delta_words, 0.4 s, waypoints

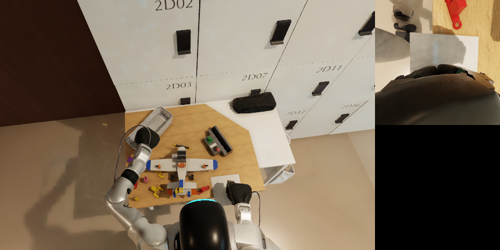R 173 1067 234, -36 92 14, -13 -20 97, 0, tips -27 81 126, -24 86 121, -56 43 54. L -192 983 433, -46 86 23, 57 8 82, 13, tips 6 75 128, 2 92 130, 43 42 58. Camera 1115, 0 88 47, 100 0 0

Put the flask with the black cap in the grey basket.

R right 0t500500500i500501500 L left 29 down 28 away 20 tipaway 5 ccw 11 tipleft 1 close 13i500500500
